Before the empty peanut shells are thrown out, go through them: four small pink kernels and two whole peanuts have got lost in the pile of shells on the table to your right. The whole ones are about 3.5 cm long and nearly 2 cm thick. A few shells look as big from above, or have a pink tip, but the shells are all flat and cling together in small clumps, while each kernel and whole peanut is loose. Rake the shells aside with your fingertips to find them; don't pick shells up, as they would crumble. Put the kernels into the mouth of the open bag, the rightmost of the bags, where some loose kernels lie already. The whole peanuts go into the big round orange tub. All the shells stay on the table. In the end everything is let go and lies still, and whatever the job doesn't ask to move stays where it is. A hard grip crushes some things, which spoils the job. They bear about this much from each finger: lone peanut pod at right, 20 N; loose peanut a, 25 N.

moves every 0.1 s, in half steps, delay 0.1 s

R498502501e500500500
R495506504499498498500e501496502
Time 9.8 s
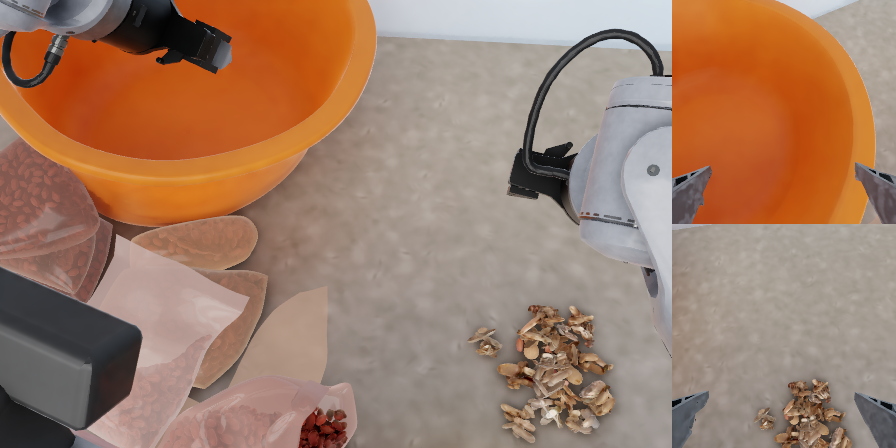C556 R555640351515583553596500472082e577611249 L465636393530582549585500448083e375609341

R492510507499494498500e501492504
R488514510499492498500e504488505
R489522512499490496500e504482505
R487528511498488494500e504478507
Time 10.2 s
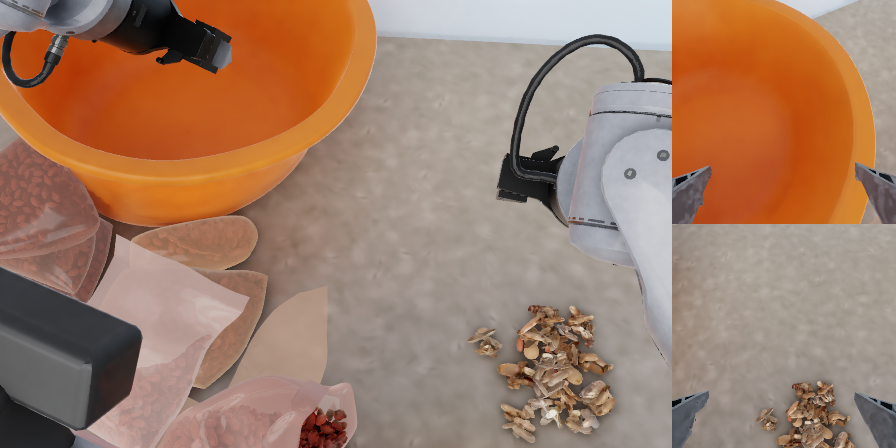C556 R553642353514583553597499477082e577610250 L465636393530582549585500448083e375609341

R488532508496488493500e504476507
R490536507495486491500e505474509
R493540504495486491500e504470507
R497546497493484492500e505468503
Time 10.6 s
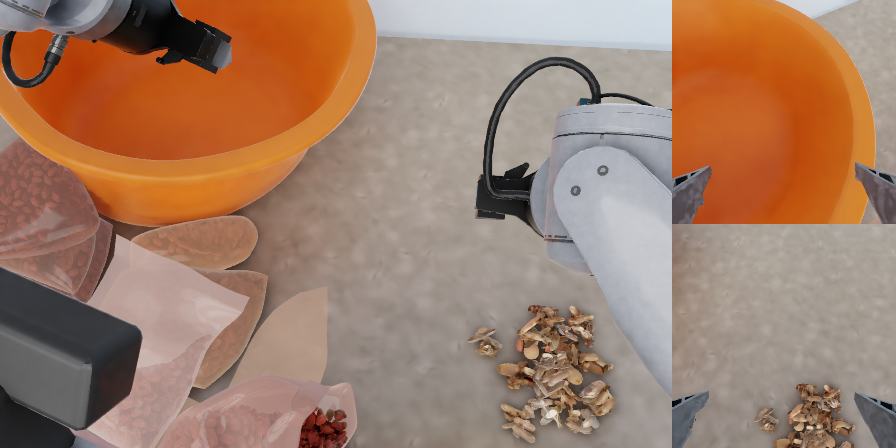C556 R549650355512584552599494487082e578605251 L465636393530582549585500448083e375609341

R501550491491484492500e504468501
R508554485489484491500e504466499
R514556477489484491500e503466497
R519556469487484492500e502466493
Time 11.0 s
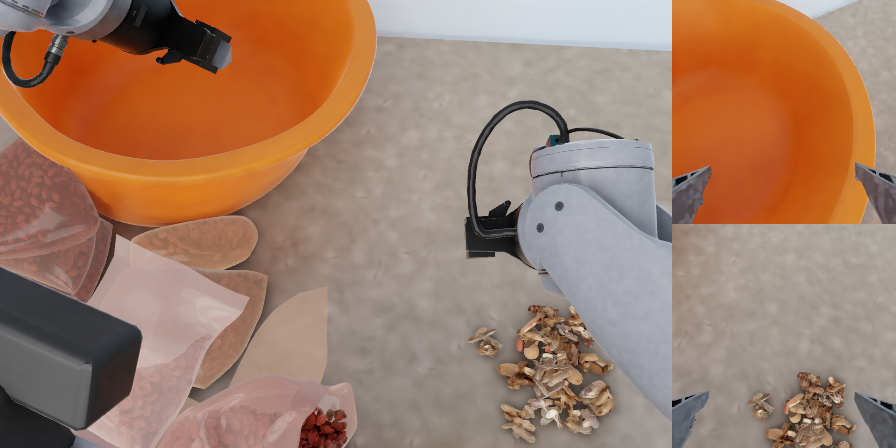C556 R548662352510587548599488501082e579599252 L465636393530582549585500448083e375609341

R524556463485486492500e501468491
R528554457486488494500e501470489
R531552452486488494500e500472487
R534548447484490495500e500474487
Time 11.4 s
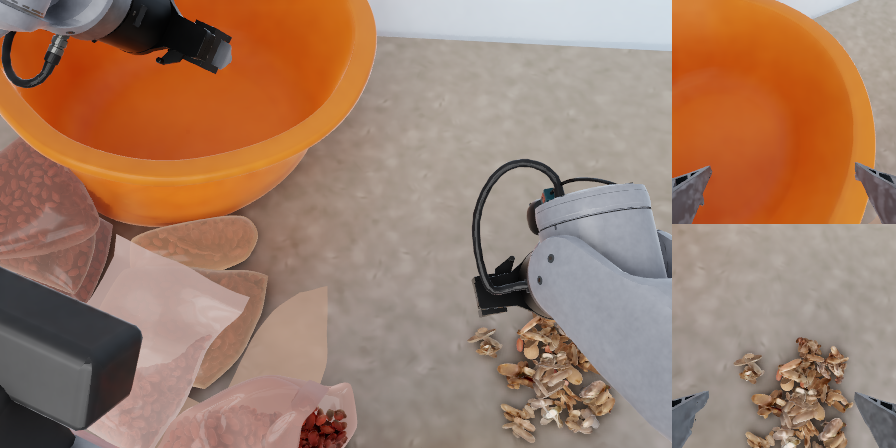C556 R552674344509591539598484514082e579593250 L465636393530582549585500448083e375609341

R532544448484490497500e500476487
R532540448484492497500e500478487
R530534449487494498500e498482488
R525528454489496499500e498484488
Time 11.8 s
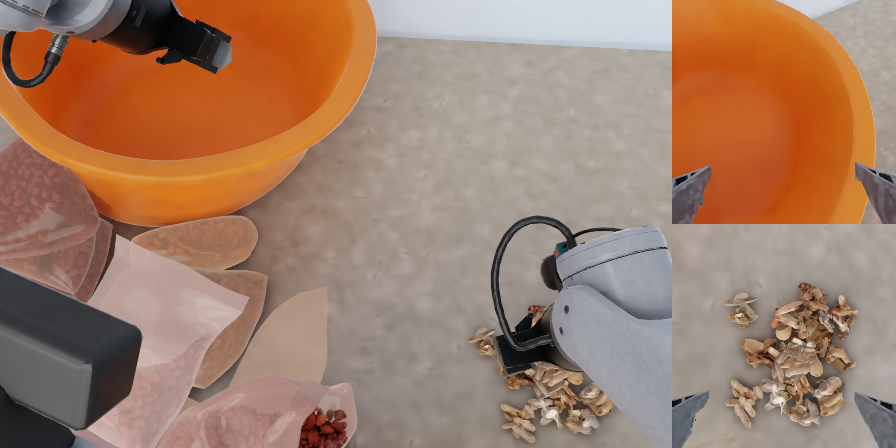C556 R557684333508595529596485523082e579589248 L465636393530582549585500448083e375609341

R522520464491498499500e499488490
R517512474494498500500e500492494
R510508484e499496496
R506502494e499500498
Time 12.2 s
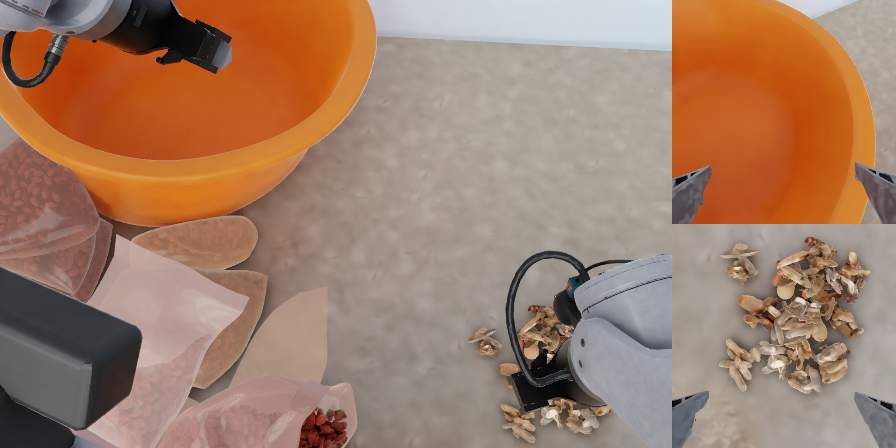C556 R560688325508597523595486526082e579586246 L465636393530582549585500448083e375609341

hold
hold
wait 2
R501502502498502501500e501498508
R506508505494506502500e500496519
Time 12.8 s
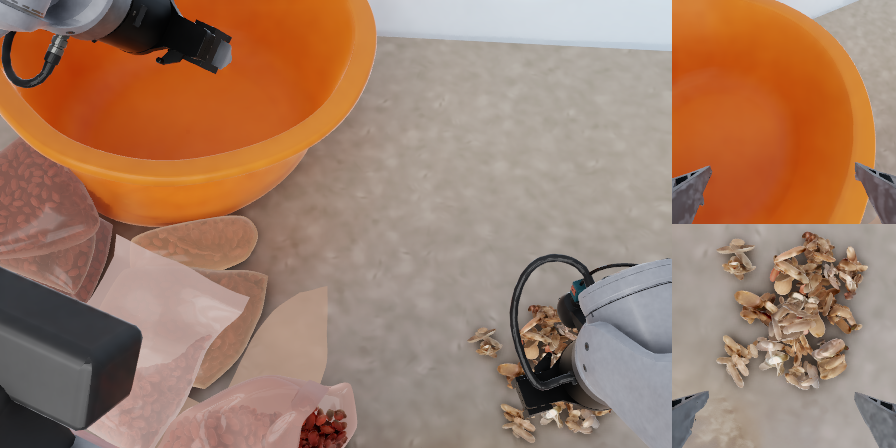C556 R561688325508597523596486526082e579586246 L465636393530582549585500448083e375609341

R511516509492510502500e498494534
R515522514490516503500e496494547
R514528519489522504500e494496561
R512530525487524504500e491498570
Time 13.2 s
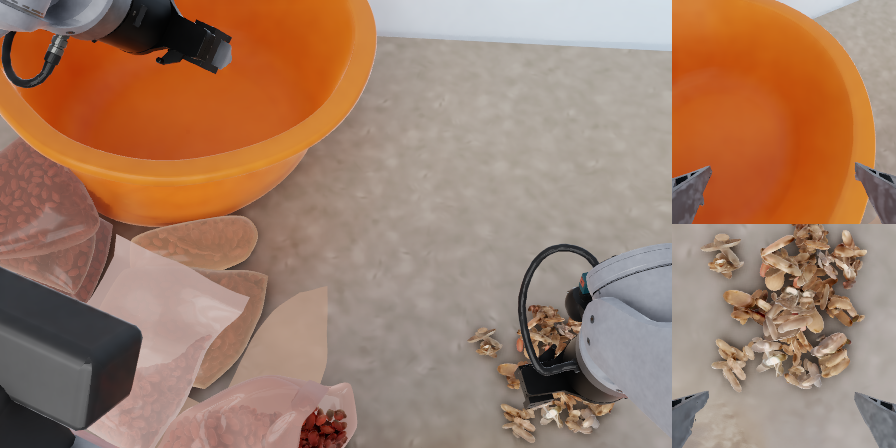C556 R563691326506598517598491516082e578585253 L465636393530582549585500448083e375609341

R506532534489526504500e486502576
R502532539489528504500e481504579
R494532542489528504500e477508581
R488528548490526503500e474512577
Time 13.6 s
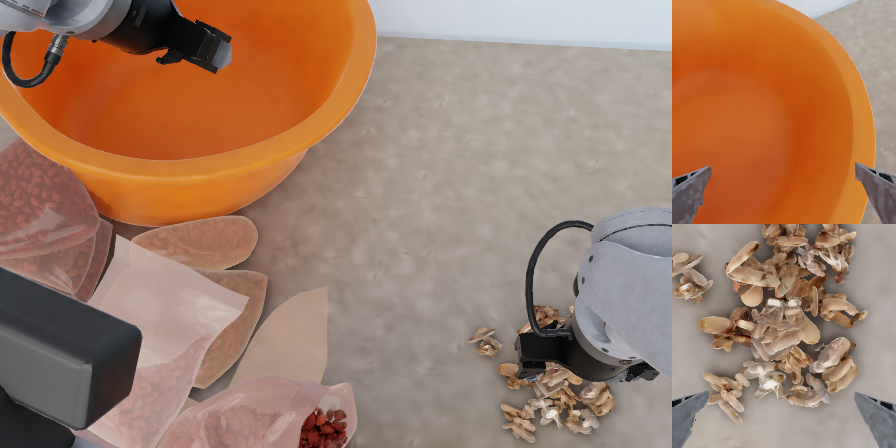C556 R564698332504600507600496495082e575586267 L465636393530582549585500448083e375609341

R479528547493524504500e472514570
R476524543495522504500e473516561
R476520537495518504500e475514552
R478516530497512503500e479512540
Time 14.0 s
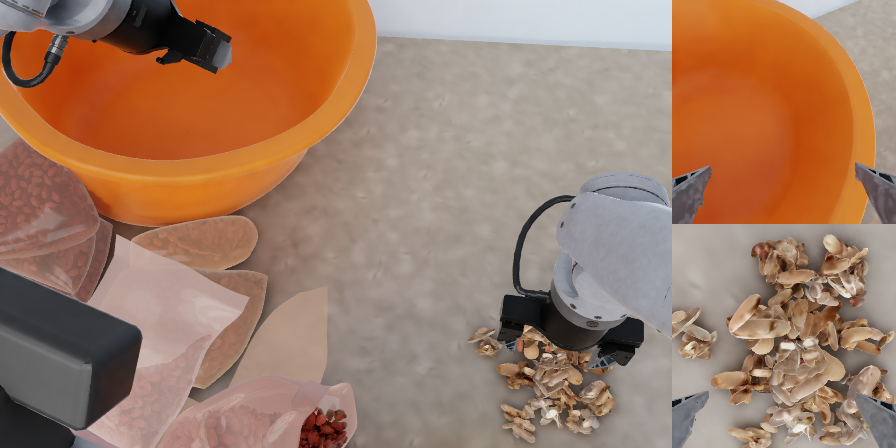C556 R560702341501600501597499477082e571588279 L465636393530582549585500448083e375609341

R488510521498506501500e487508525
R495504510e493504511
R497502505
hold
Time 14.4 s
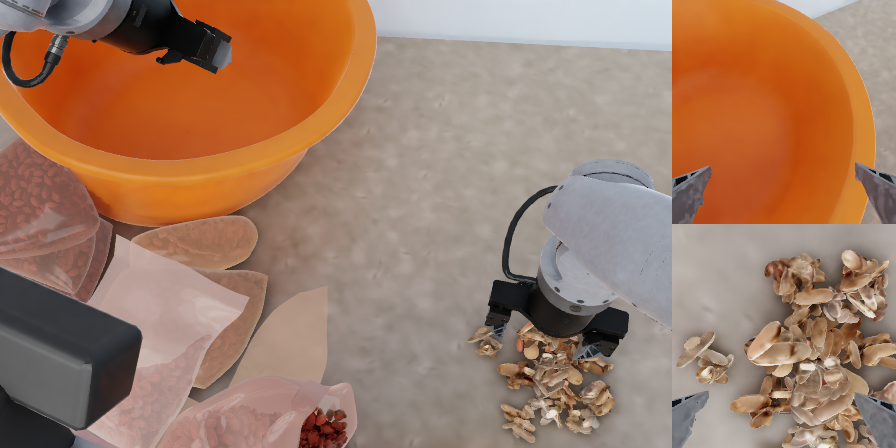C556 R558704344500600500596500473082e568589284 L465636393530582549585500448083e375609341

hold
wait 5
R499508498500498500465
R499514498500496500465
R498518501500496500460
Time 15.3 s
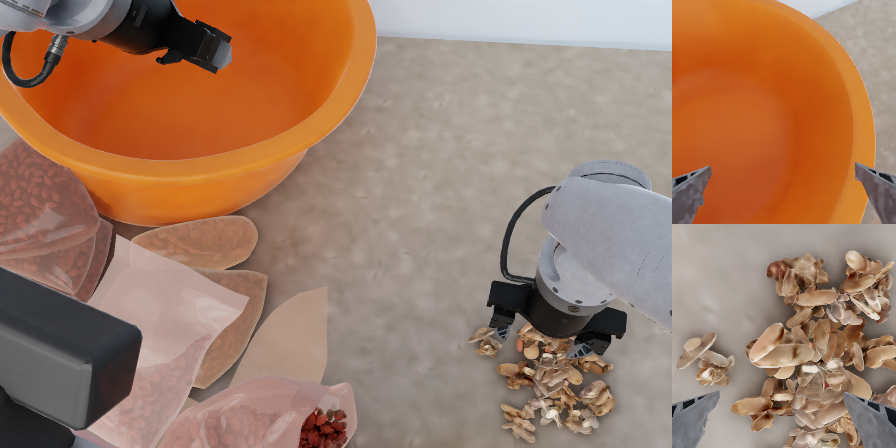C556 R558705344500600500597500474061e568590285 L465636393530582549585500448083e375609341

R499518503500496500462
R502512512500498500474
R504506520500500500490
R506502525
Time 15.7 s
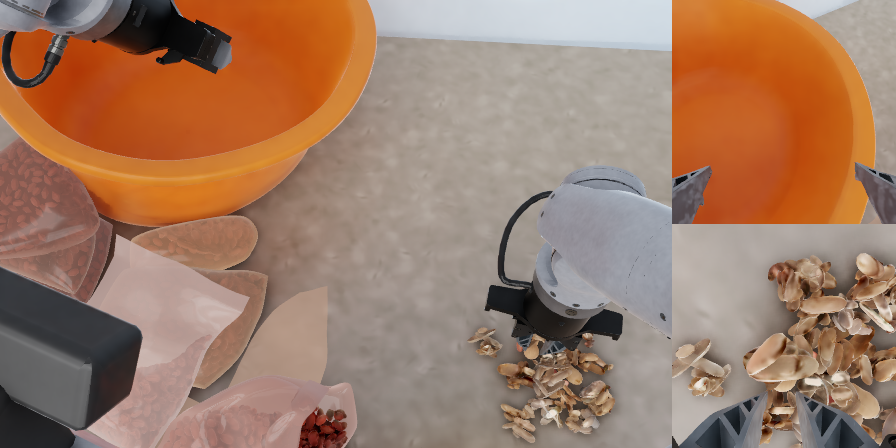C556 R558708345500600500597500476016e567592286 L465636393530582549585500448083e375609341

R505502523e483496524
R505502523e481496525
R508500525
R503502524
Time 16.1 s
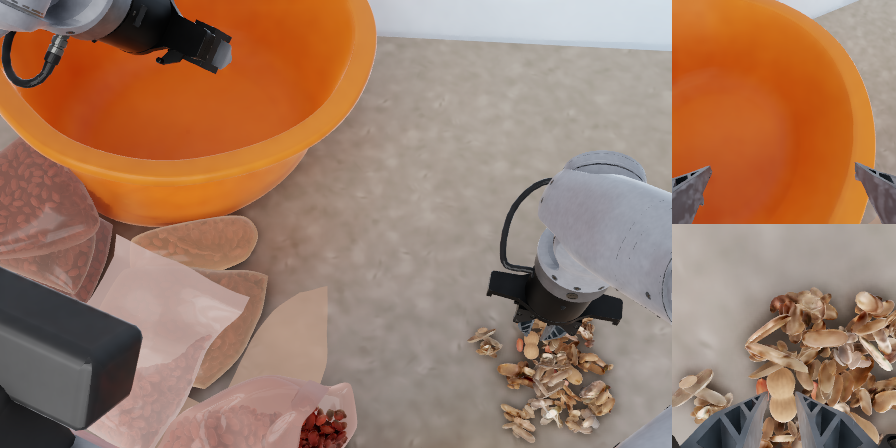C556 R559708350500600500597500476015e564593291 L465636393530582549585500448083e375609341

R501506523
R497506524
R497504524
R494498521e478496524
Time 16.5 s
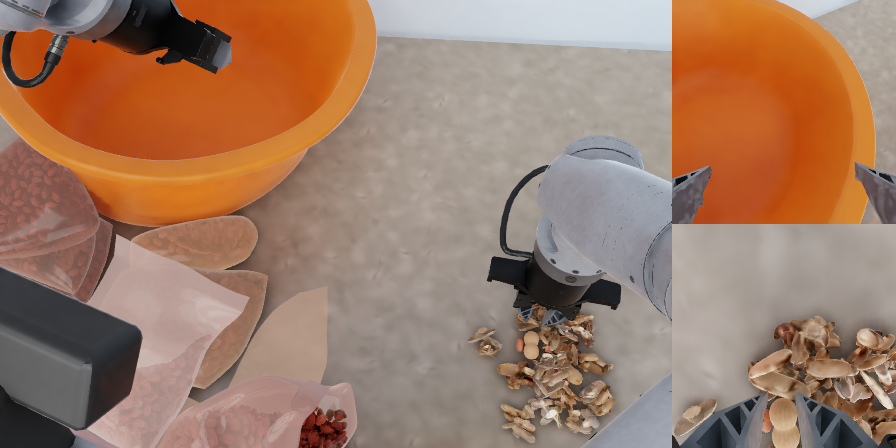C556 R560709355500600500597500476015e561594294 L465636393530582549585500448083e375609341

R494494521e479490521
R504486507
R507482489
R510488478500500500494
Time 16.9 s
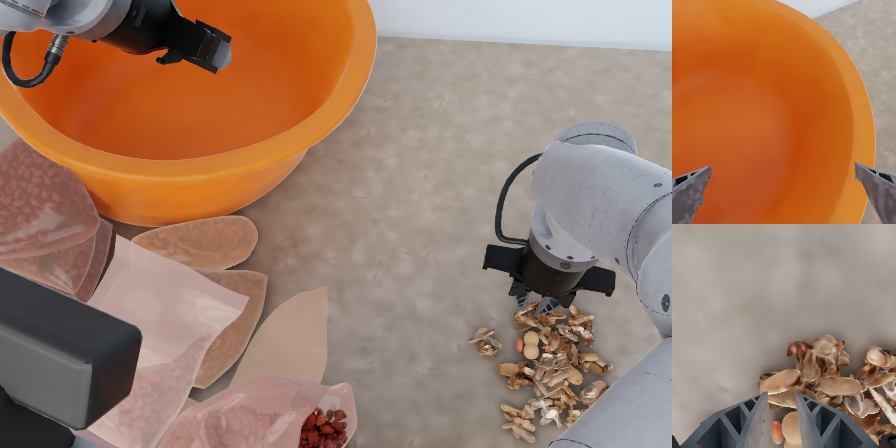C556 R559707357500600500597500476015e559593297 L465636393530582549585500448083e375609341

R511492482500500500494
R510494484e503480495
R507494487e499480498
R507494489
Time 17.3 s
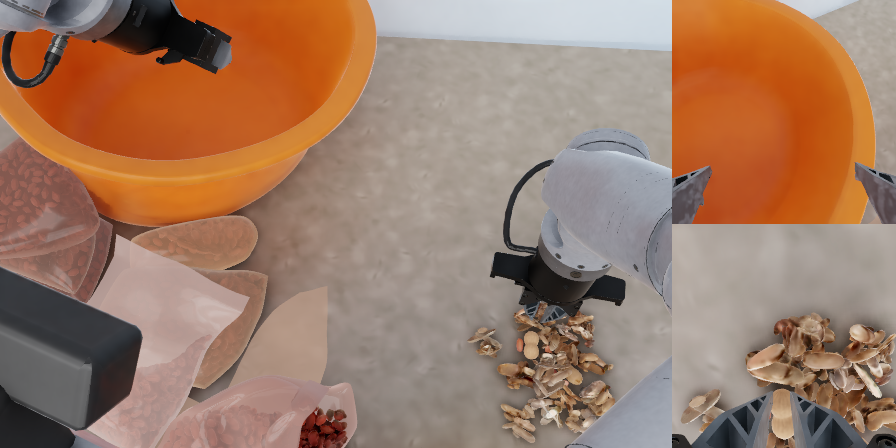C556 R560706354500600499597500476009e560590295 L465636393530582549585500448083e375609341

R503496491
R505498490
R505498490
R507496489
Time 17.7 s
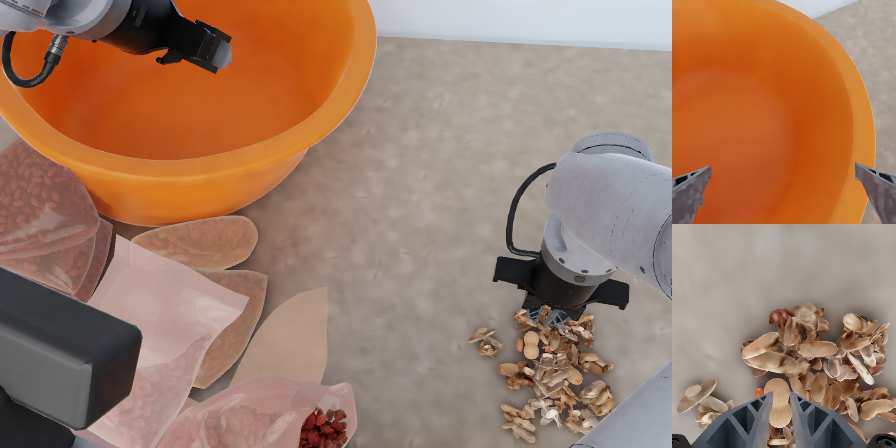C556 R560705352500600499597500476009e561588294 L465636393530582549585500448083e375609341

R507496489e499484498
R507496489e498482501
R505496490
R502496493
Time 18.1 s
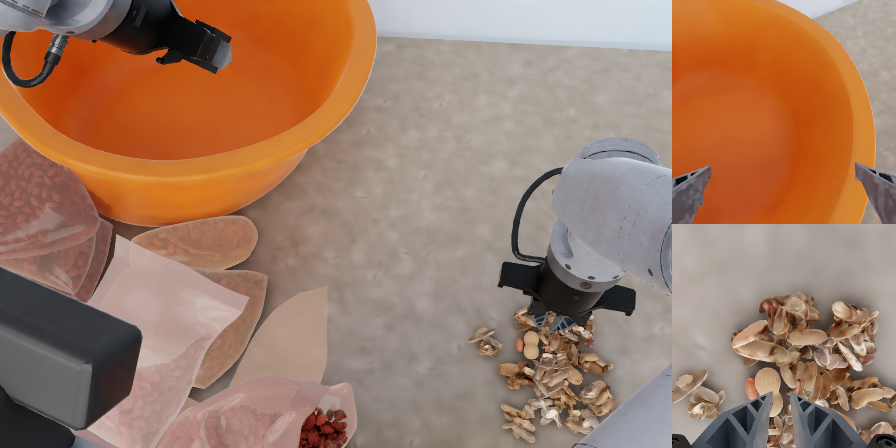C556 R562705350500600499597500476009e561586293 L465636393530582549585500448083e375609341

R503496491
R505496490
R507498489
R506498492
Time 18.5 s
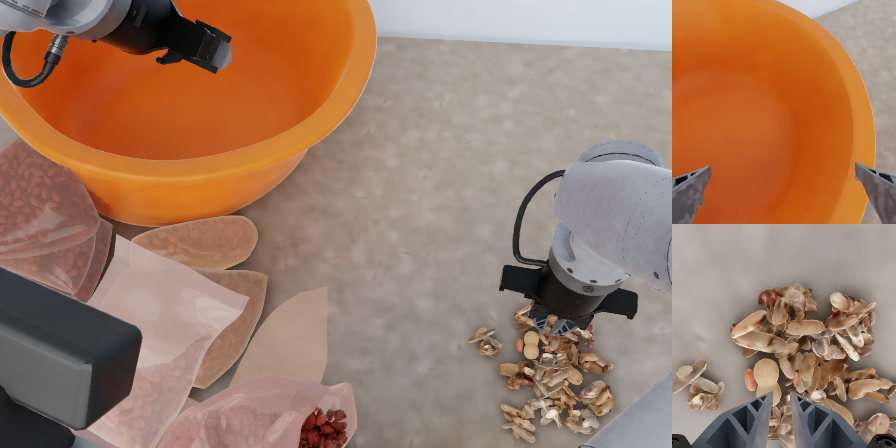C556 R562704349500600499597500476009e562585293 L465636393530582549585500448083e375609341

R505500494
Re495492504
Re495492504
hold
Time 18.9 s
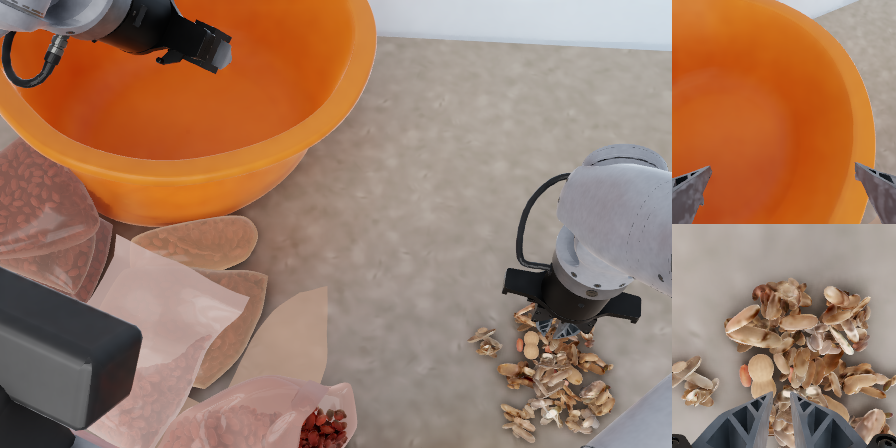C556 R562704348500600499597500476009e562584292 L465636393530582549585500448083e375609341

hold
hold
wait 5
R498510501500496500491
R498518501500494500491
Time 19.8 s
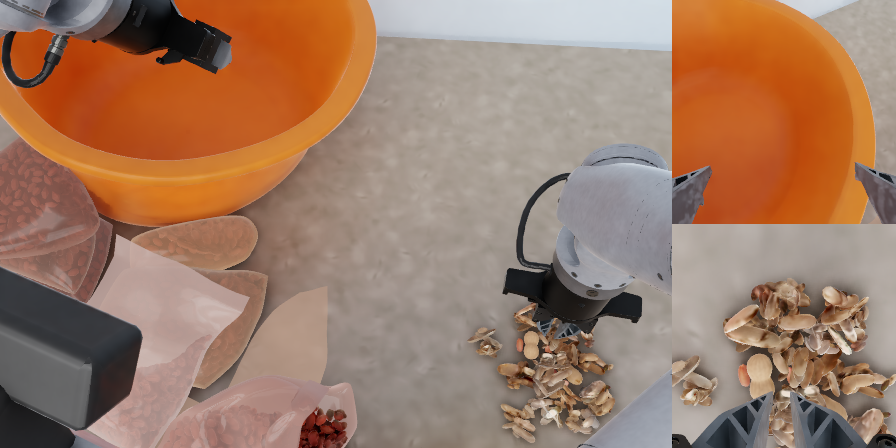C556 R562704348500600500597500477006e561584293 L465636393530582549585500448083e375609341

R499524498
R499522498500498500500
R499520498
R501520497
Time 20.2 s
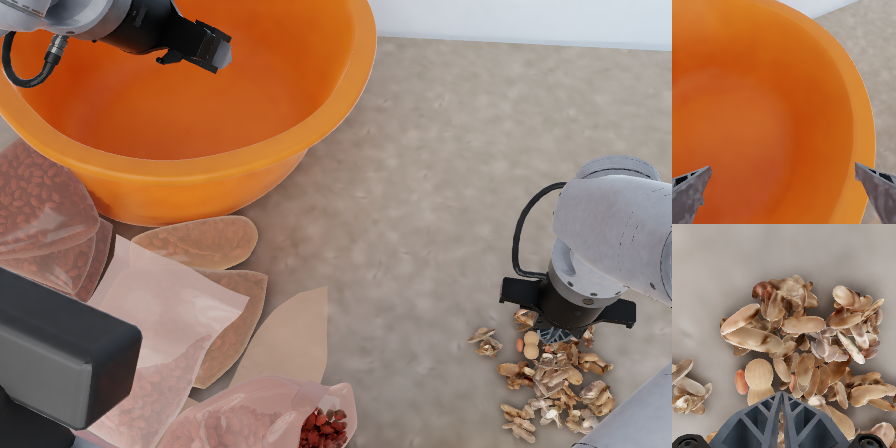C556 R562708348500600500598500479000e561587293 L465636393530582549585500448083e375609341

R503514489
R504508480
R504504473
R503502476
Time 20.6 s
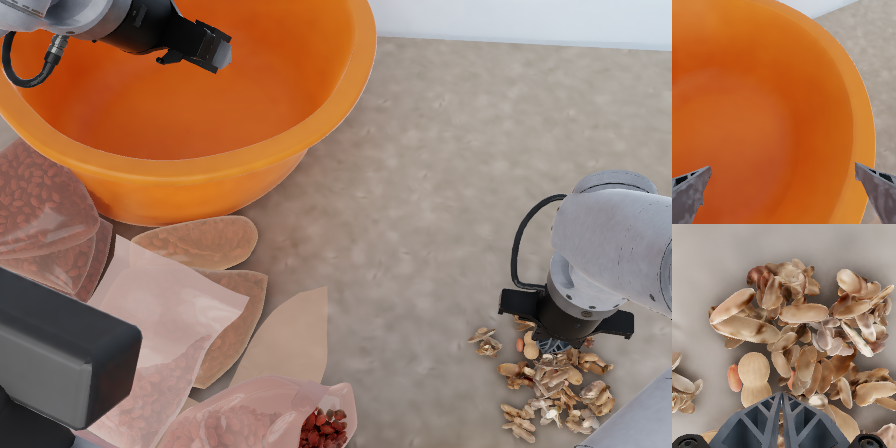C556 R562711345500600500598500480000e562587293 L465636393530582549585500448083e375609341

R498500475500500500514
R497500476500500500506
R495500477e504486492
R495500477e502486493
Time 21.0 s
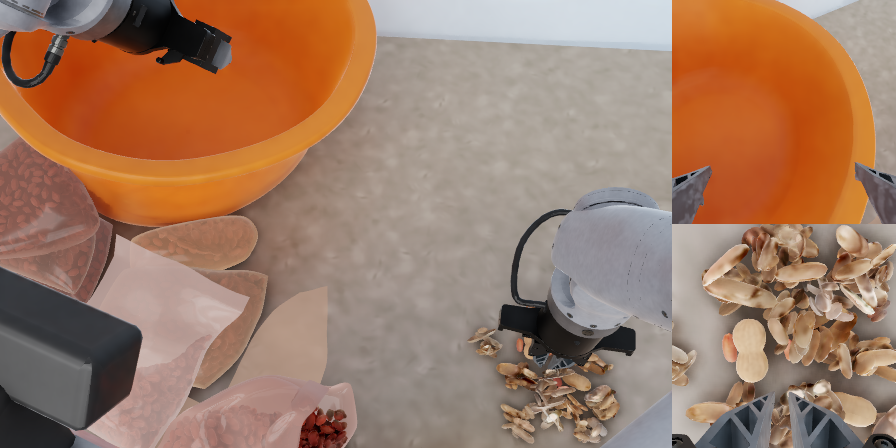C556 R561711340500600500598500479005e564586290 L465636393530582549585500448083e375609341

R493498477500500500506
R493498477500500500507
R493500477500500500509
R493500477500500500506
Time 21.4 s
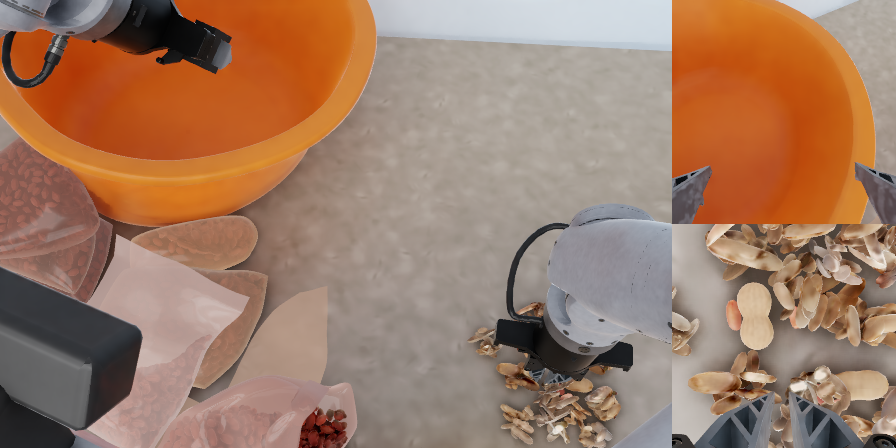C556 R560711336500600500598500480009e564583289 L465636393530582549585500448083e375609341

R494494481500500500506
R497488484
R499480498
R501476508
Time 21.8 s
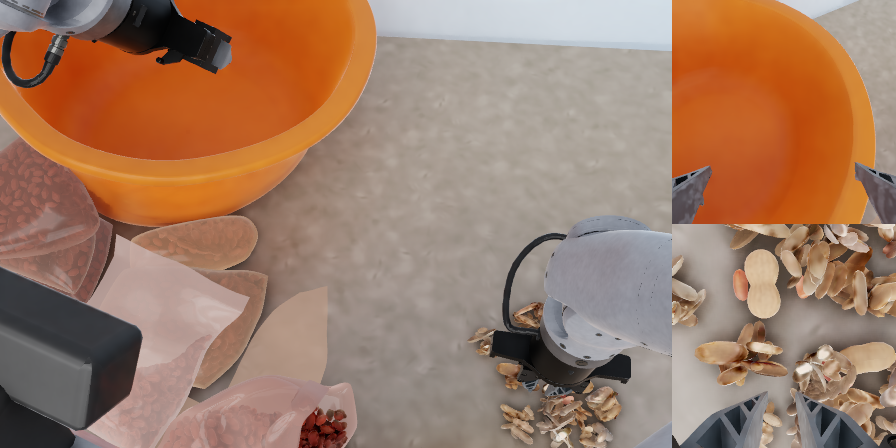C556 R558709333500600500598500480015e565582287 L465636393530582549585500448083e375609341

R500482515500500500505
R499490515500500500505
R499494515
R500494515
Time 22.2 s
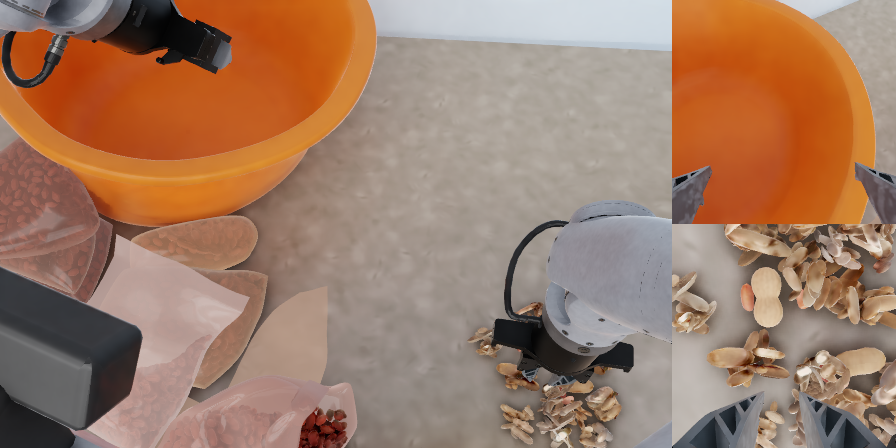C556 R558706335500600500598500480019e565580287 L465636393530582549585500448083e375609341

R500496513
R499496511
R497498509
R497498511
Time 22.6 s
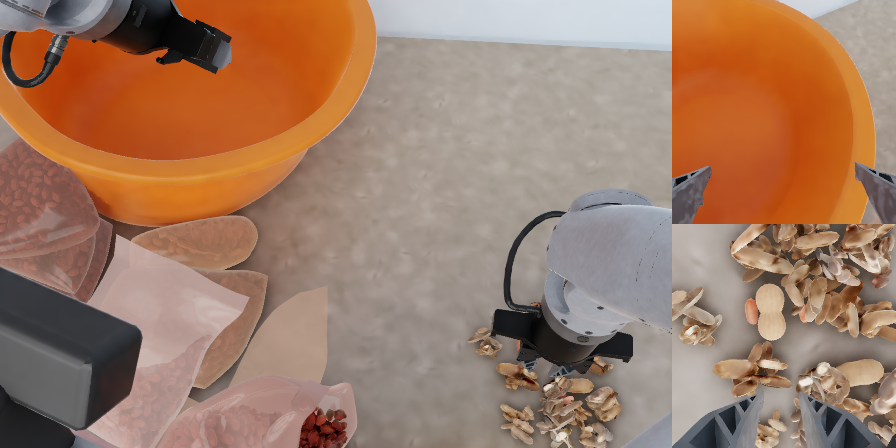C556 R558705337500600500598500480020e564580288 L465636393530582549585500448083e375609341

R499498511
R499496509
R499496509500500500506
R499496511500500500506
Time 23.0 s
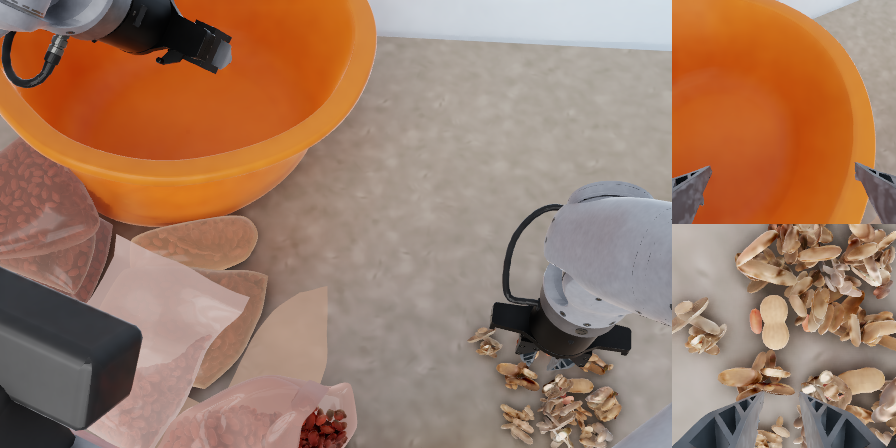C556 R558705339500600500598500480021e564580289 L465636393530582549585500448083e375609341

R499496511
R499498509
R499498509
R497498511
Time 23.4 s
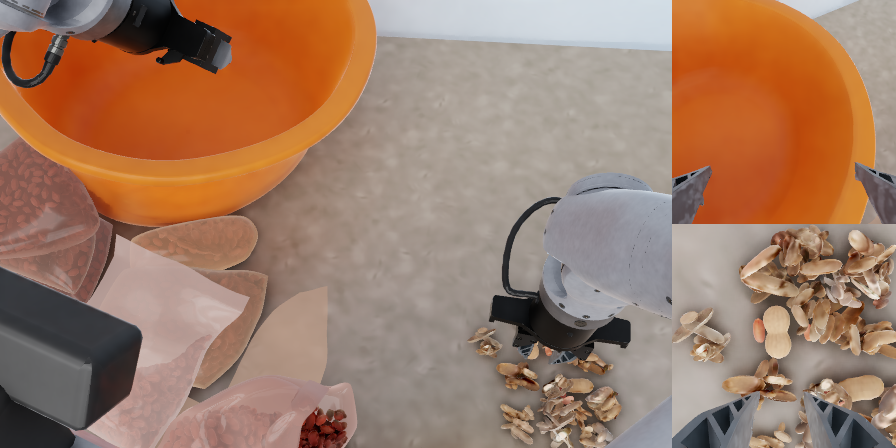C556 R558704341500600500598500480025e563580289 L465636393530582549585500448083e375609341

R498498507
hold
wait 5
R499508509500496500500
R499518515500492500500
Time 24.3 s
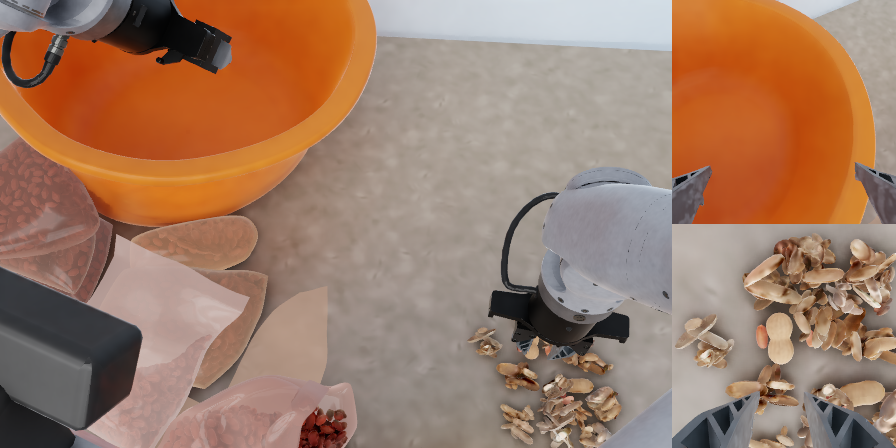C556 R558704342500600500598500480025e563581290 L465636393530582549585500448083e375609341

R500522513499492498500
R501522508497494499500
R499520504
R499520503
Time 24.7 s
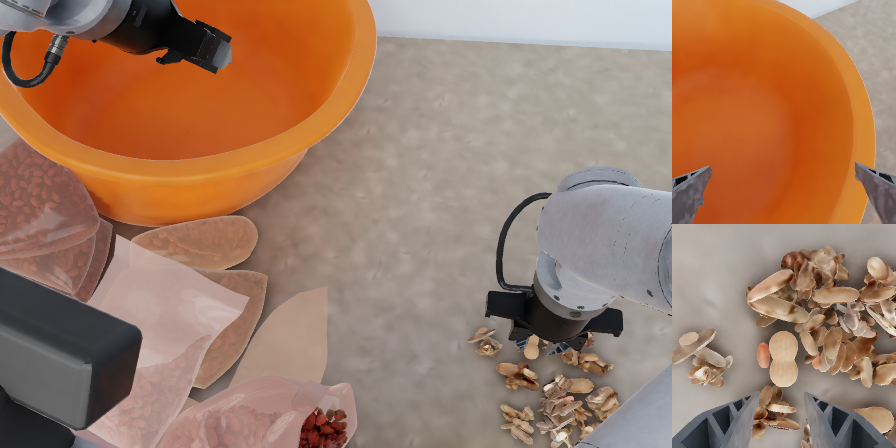C556 R558708344500600500599500484025e561584293 L465636393530582549585500448083e375609341

R497520499
R500520500
R503514501
R505510503
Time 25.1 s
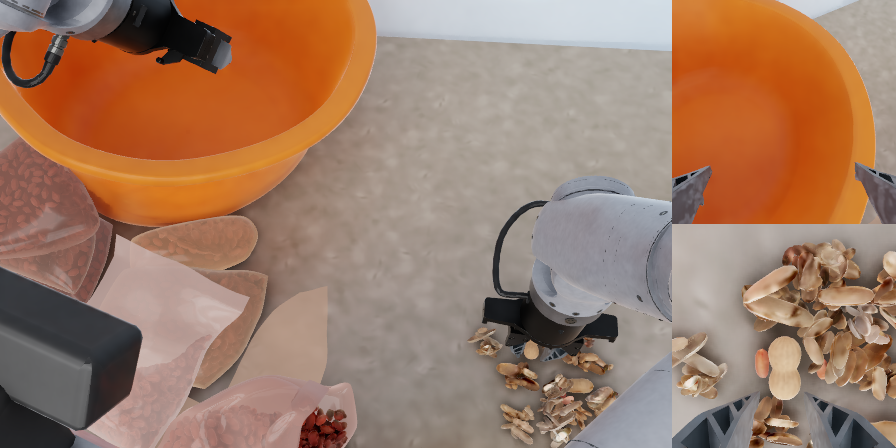C556 R558712344500600499599500485025e560587294 L465636393530582549585500448083e375609341

R504504505502500499495
R504502507502500499495
R504500511500500500495
R502500514
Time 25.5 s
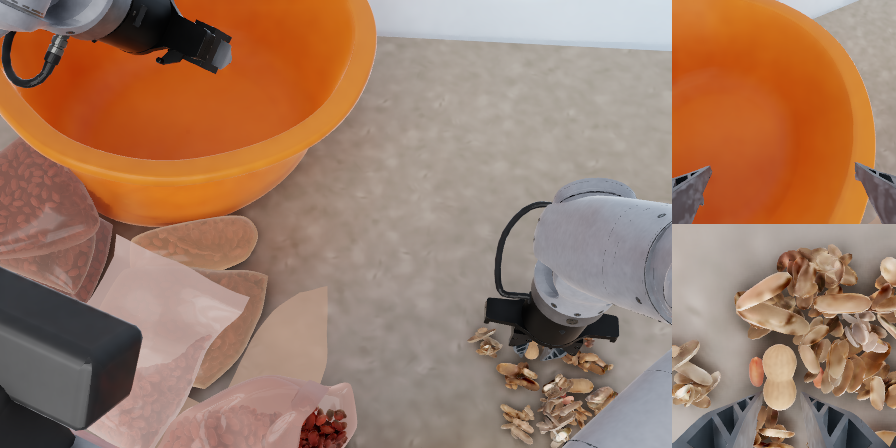C556 R559712345500600500599500485021e560588295 L465636393530582549585500448083e375609341

R500500515
R500502515
R501502508500500500495
R499500503502500499495
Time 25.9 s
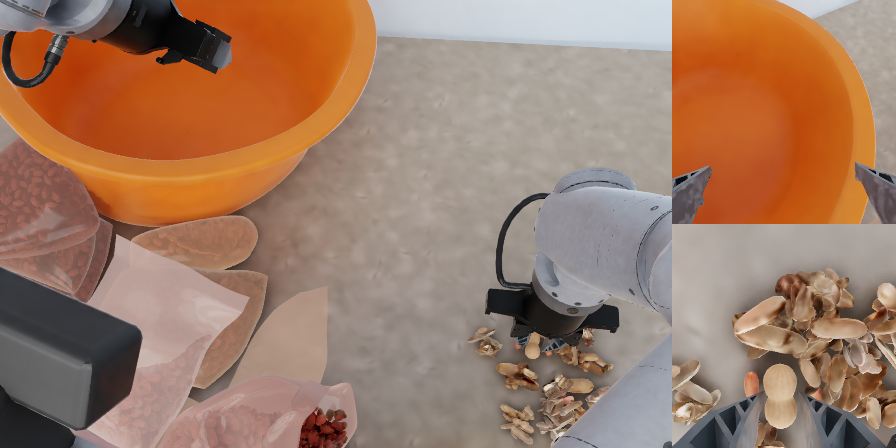C556 R559712348500600499599500485019e559589296 L465636393530582549585500448083e375609341

R500500500500500500491
R500500500500500500495
R502500499500500500492
R500500500500500500495
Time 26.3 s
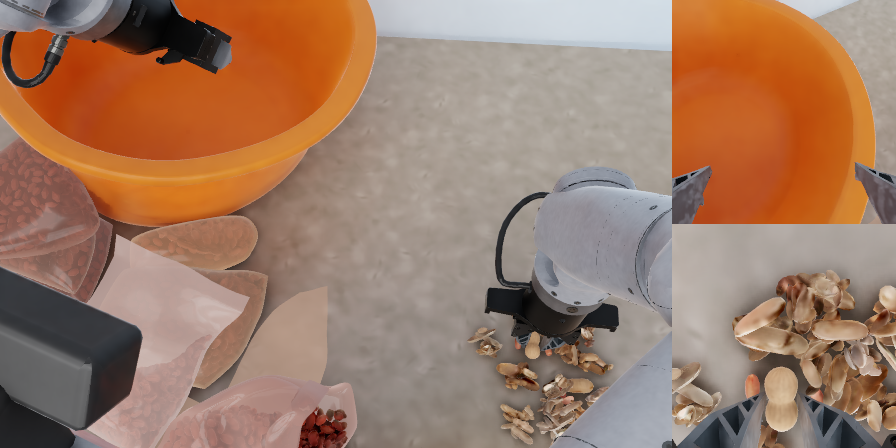C556 R559712348500600500599500485017e559589296 L465636393530582549585500448083e375609341

R500500500500500500495
R500500500500500500495
R500500500500500500505
R500488500
R500476500
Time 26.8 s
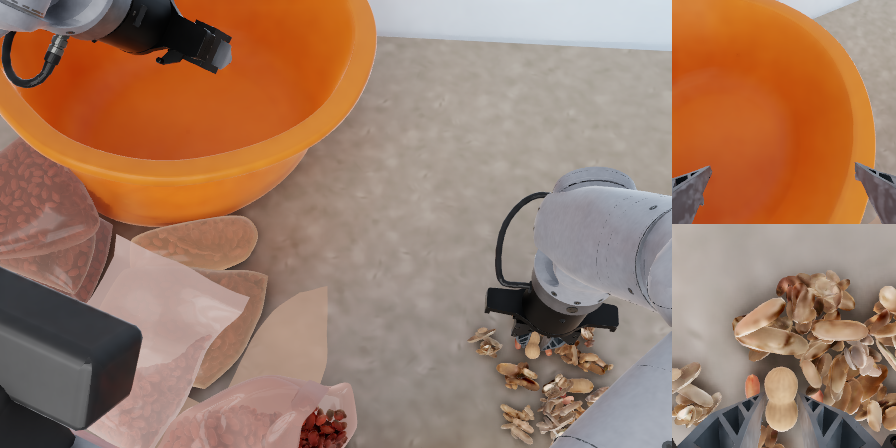C556 R559712348500600500599500485017e559589296 L465636393530582549585500448083e375609341

R502468499
R504478499
R504478499
R503474497
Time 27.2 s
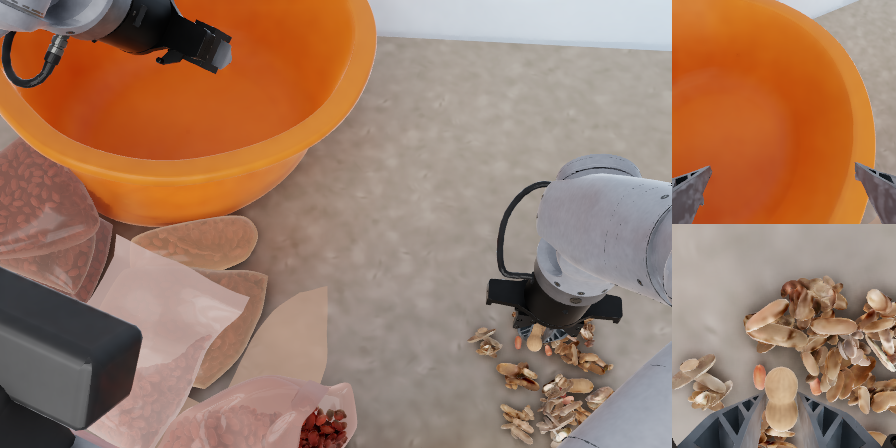C556 R559708348500600500599500485017e560585295 L465636393530582549585500448083e375609341

R502468499
R502480499
R504494499
R503500497
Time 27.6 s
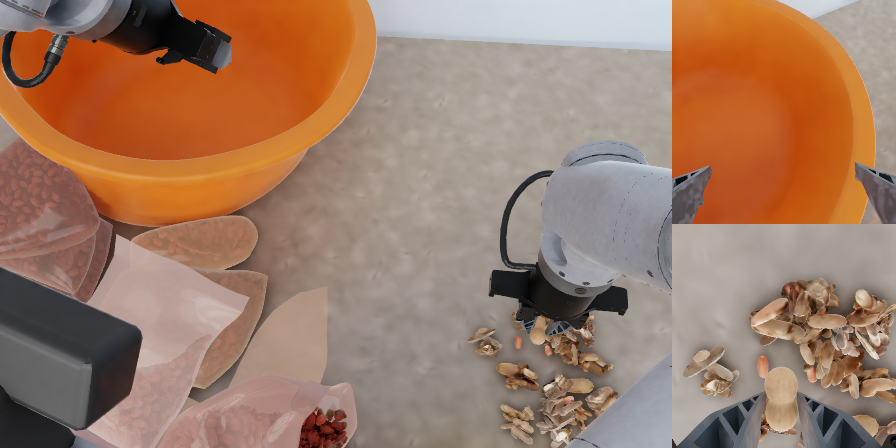C556 R559703348500600500599500485017e560582294 L465636393530582549585500448083e375609341

Re495494504
hold
hold
hold
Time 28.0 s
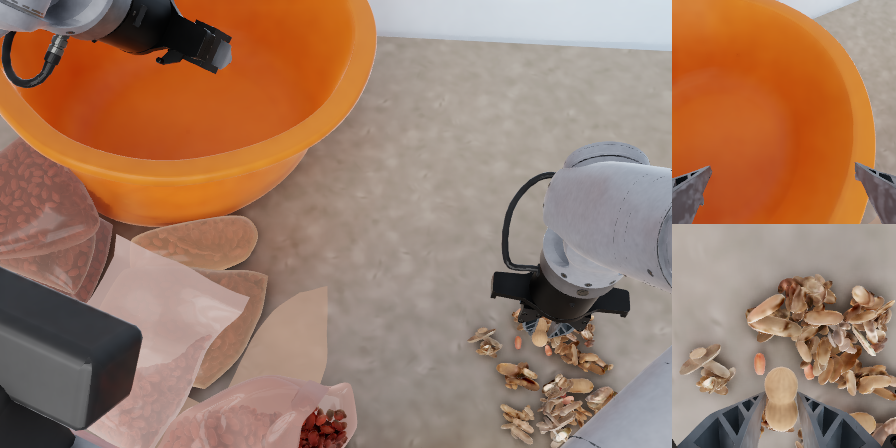C556 R559703348500600500599500485017e560581294 L465636393530582549585500448083e375609341

hold
R497500503500498500500e499500503
R489500512503490501500e495500506
R479500521504482501500e491502511
R467500529504474501500e486504515
R455500535506466500500e481506521
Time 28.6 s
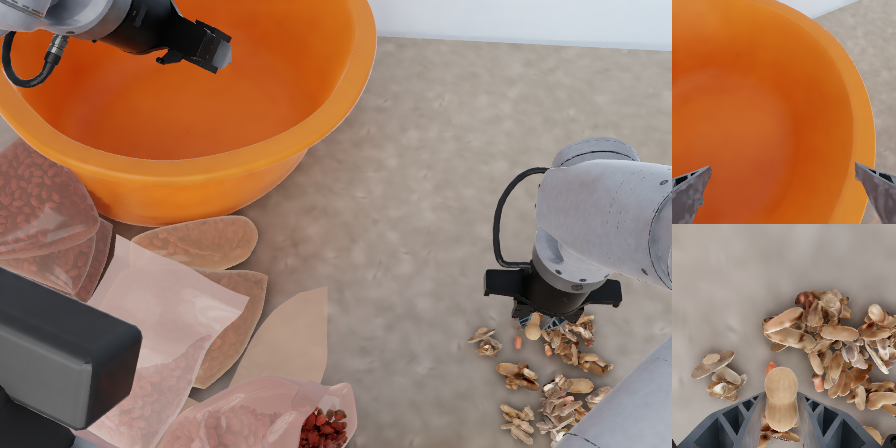C556 R556703351500600502600500494017e558582296 L465636393530582549585500448083e375609341

R446502534504460501500e478508524
R435504533504454501500e474510525
R431504533503450501500e472510526
R425502528501448502500e471512526
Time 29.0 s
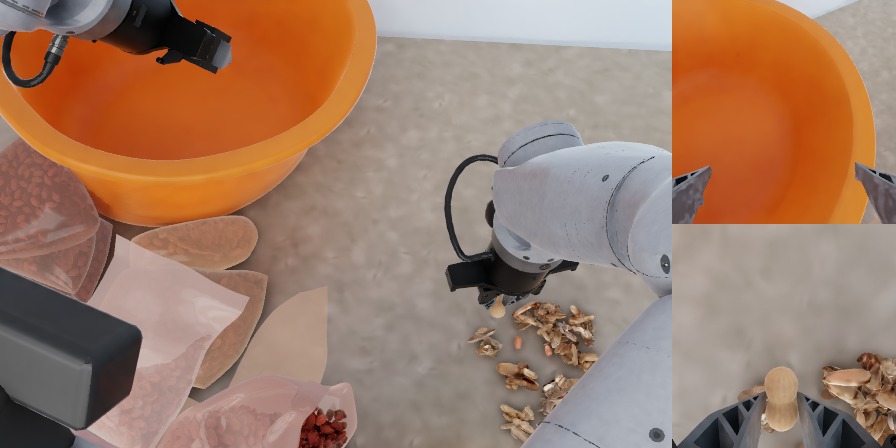C556 R546703358499600505597500525017e554583300 L465636393530582549585500448083e375609341

R425502522500450500500e471512526
R425504515499450498500e468512525
R430506510497452499500e468512525
R435504506496454499500e469512522
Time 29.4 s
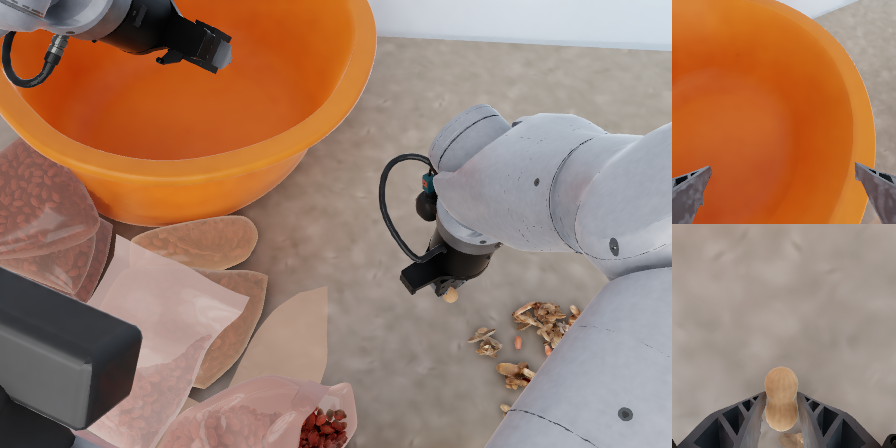C556 R531704362498600505581499558017e549585304 L465636393530582549585500448083e375609341

R444504503495458497500e473512519
R453504502497466497500e476510516
R462504499497472497500e479508513
R472502498497480497500e484506509
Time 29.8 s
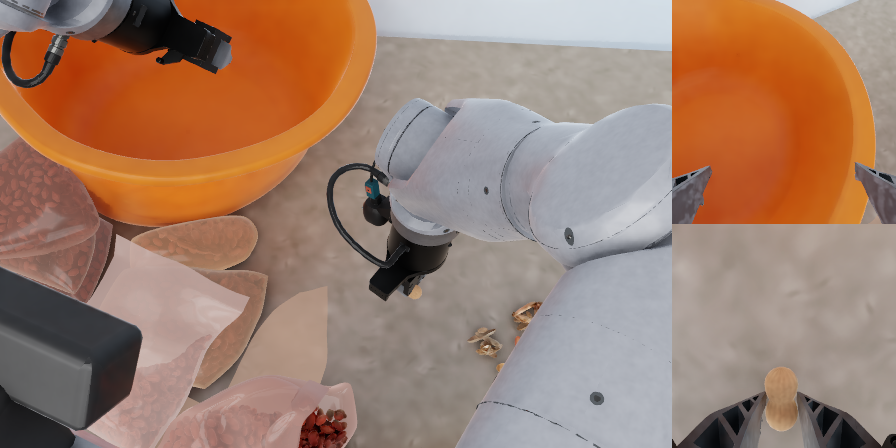C556 R521704362499600501562499579017e544587308 L465636393530582549585500448083e375609341

R483500499497488499500e489504506
R493500498e495502504
hold
hold
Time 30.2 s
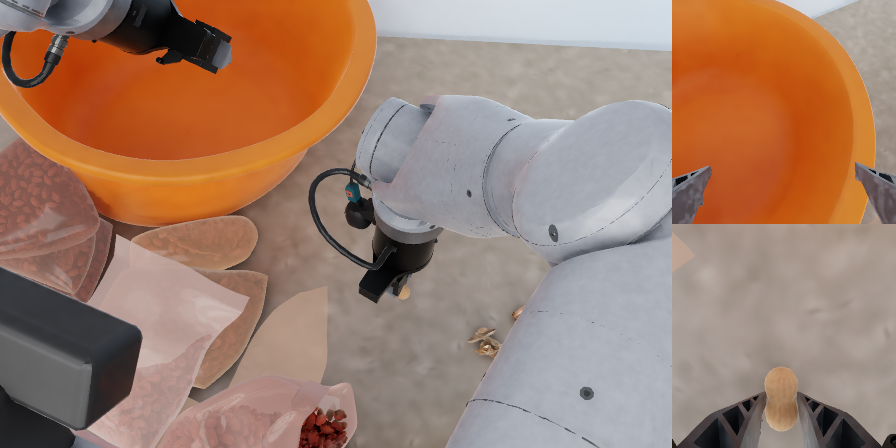C556 R519704362500600500556500583017e542588309 L465636393530582549585500448083e375609341

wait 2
R500512500
R500522500
R501526497
R502526499
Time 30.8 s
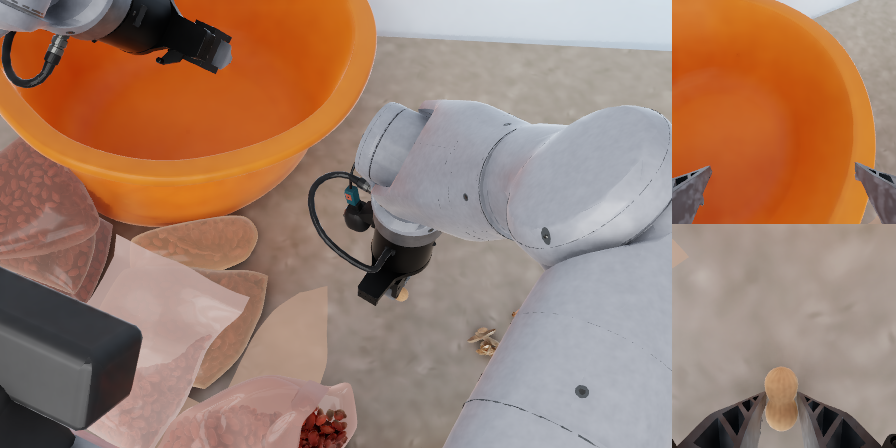C556 R518706362500600500556500583017e542589309 L465636393530582549585500448083e375609341

R502524499
R501522497
R501518497
R502514499
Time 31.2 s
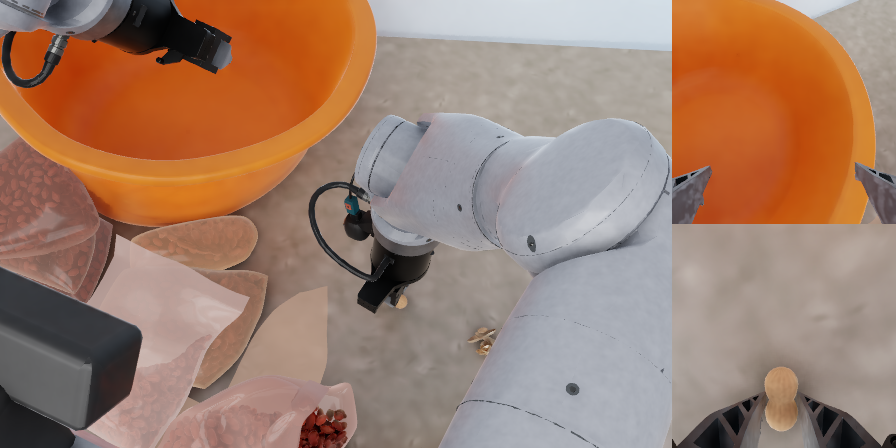C556 R518711362500600500556500583017e541593310 L465636393530582549585500448083e375609341

R502508499500500500514
R502504499500500500510
R502500499500500500506
hold
